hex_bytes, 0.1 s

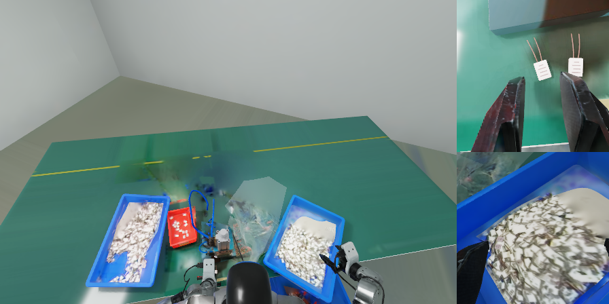R 438 877 247, -36 59 72, 92 9 38, 82. L -62 1068 197, -3 87 50, 100 0 5, 22. Camera 1094, 2 74 67, 100 -2 0

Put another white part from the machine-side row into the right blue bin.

8008008008008008000008077FA814800800800BBD
